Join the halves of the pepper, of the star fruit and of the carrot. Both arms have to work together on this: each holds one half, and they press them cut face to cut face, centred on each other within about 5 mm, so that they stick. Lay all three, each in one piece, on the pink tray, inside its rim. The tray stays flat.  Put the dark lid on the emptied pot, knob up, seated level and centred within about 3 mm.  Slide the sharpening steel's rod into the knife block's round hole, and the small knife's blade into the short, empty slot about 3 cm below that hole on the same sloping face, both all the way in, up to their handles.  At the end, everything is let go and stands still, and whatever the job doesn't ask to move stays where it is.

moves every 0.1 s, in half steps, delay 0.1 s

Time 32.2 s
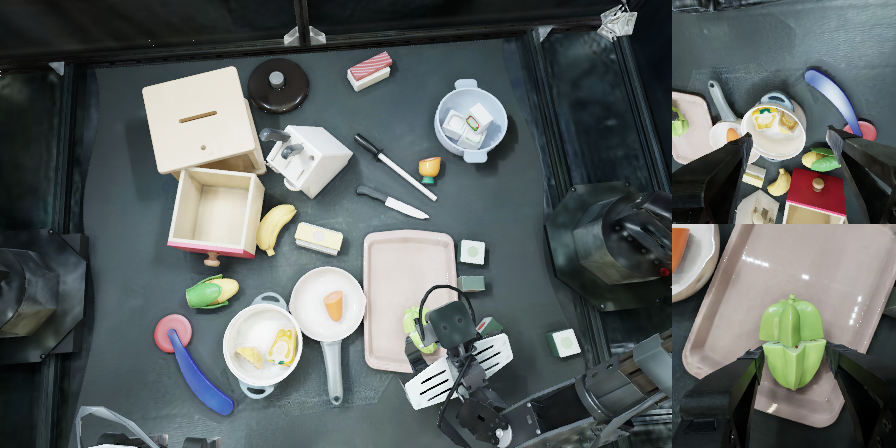C576 R536674250476584549591501542046 L463636218527596502404527499060

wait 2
R498504498
R498506496
R499508494
R497510494
R497508494500500500515
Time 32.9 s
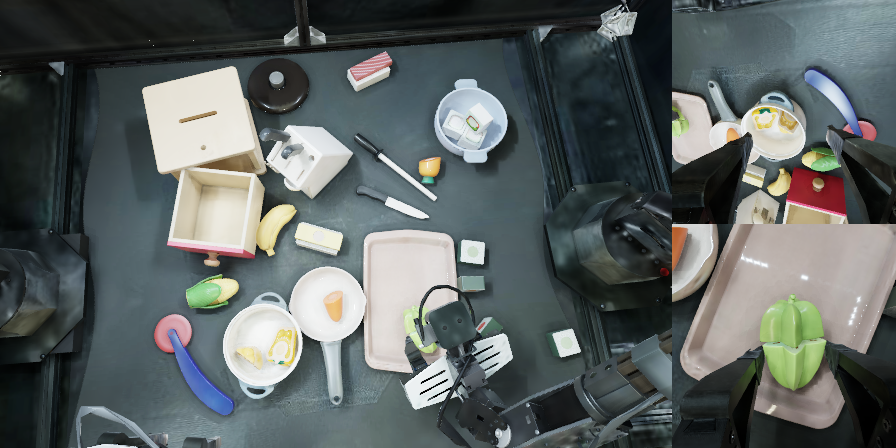C576 R536675250476584550591501542046 L463636218527596502404527499060

R497508494498500500515
R497506494498500500513
R496500496
R496498496
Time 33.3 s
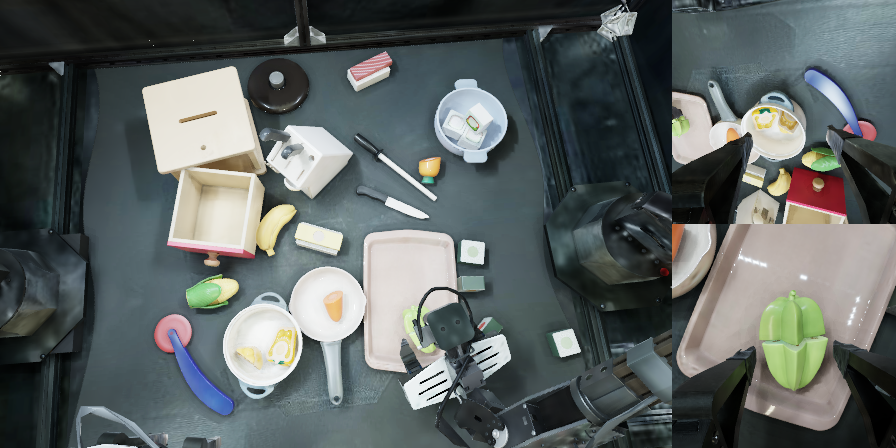C576 R536676250477584550591500542059 L463636218527596502404527499060

R496498496
R494498495
R496498498
hold
R503490492
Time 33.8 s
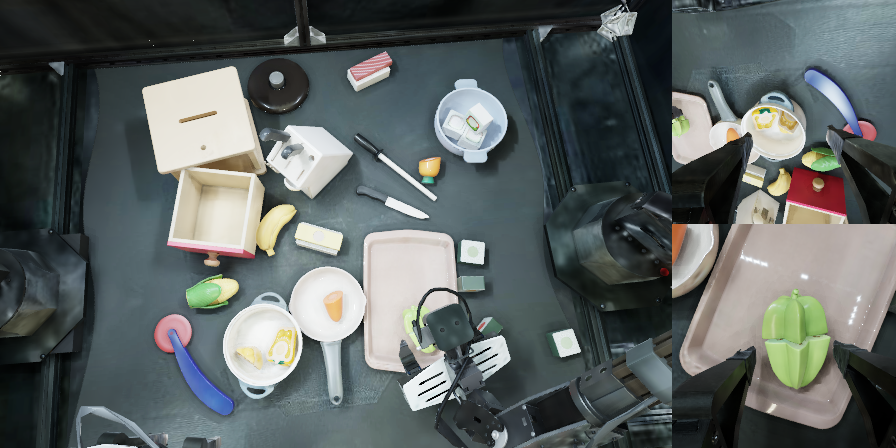C576 R536676250477584549591501542059 L463636218527596502404527499060

R505480486
R506446482498500502500
R504416476
R484406480483508504486
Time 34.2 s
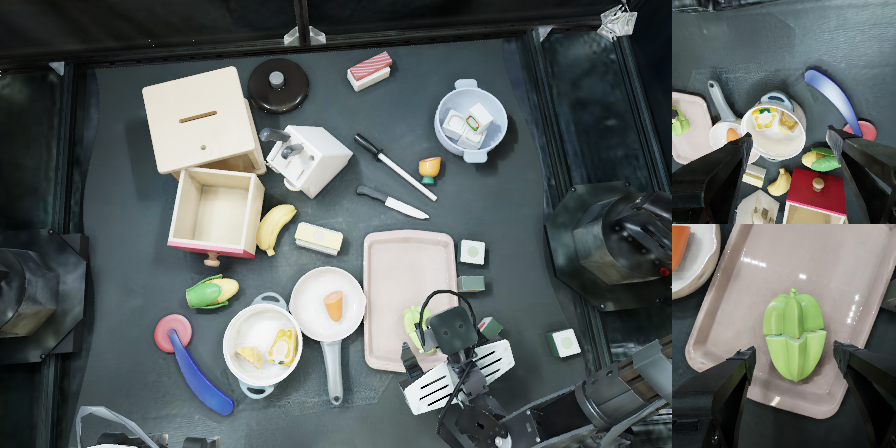C576 R536670248477584549592501540059 L463636218527596502404527499060

R465414485473516505486
R446430495465522507492
R437442504463526508500
R435458504461526508500
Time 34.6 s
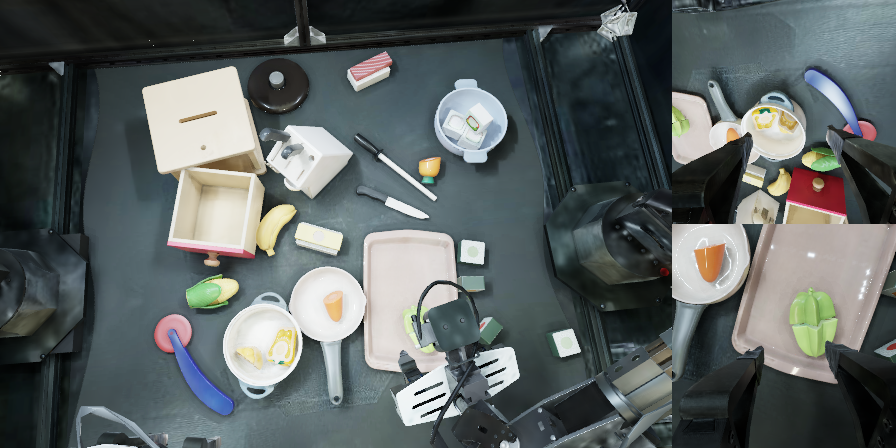C576 R529658245480591537595509529047 L463636218527596502404527499060

R436470500461524508500
R434480498459524508500
R434484500461524510500
R434492500461524510500
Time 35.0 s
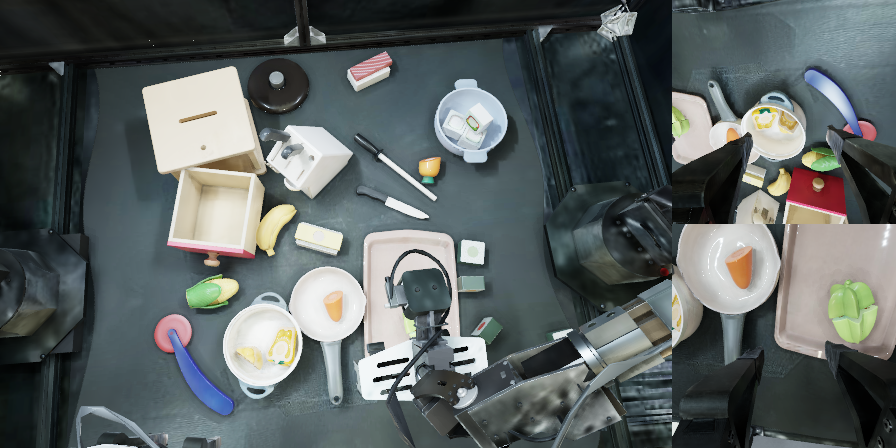C576 R520656245481596520598517512047 L463636218527596502404527499060

R432496499461524508500
R432500499461524508500
R432502499461526508500
R434504498461524508500
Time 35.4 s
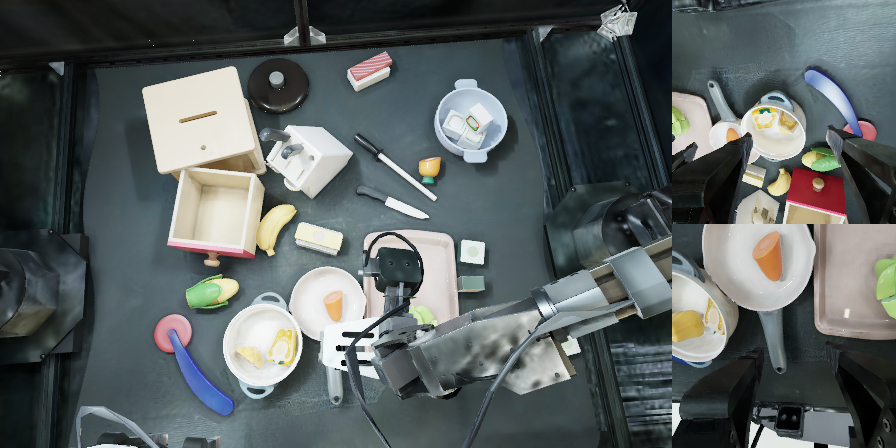C576 R508656245478598499597521490047 L463636218527596502404527499060

R432502499461524508500
R432502499461524508500
R430502499461526508500
R430500499461526510500
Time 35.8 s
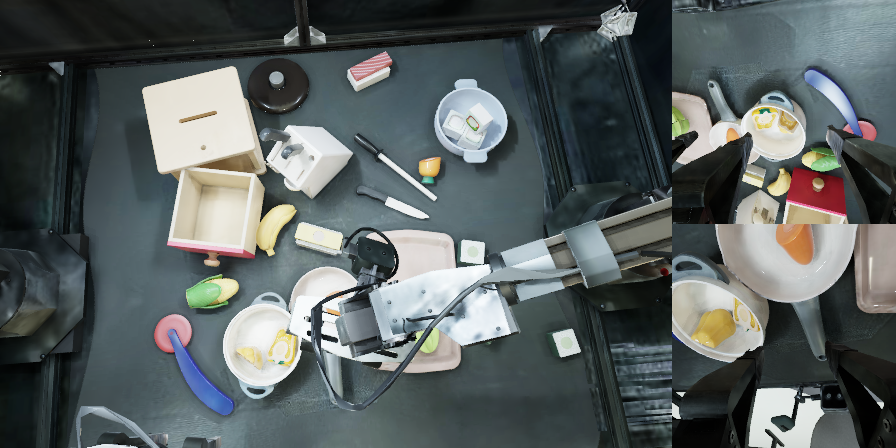C576 R497658244474594480593520470047 L463636218527596502404527499060

R432500499461526510500
R430496501461526510500
R432492501461526508500
R451490503473518507500
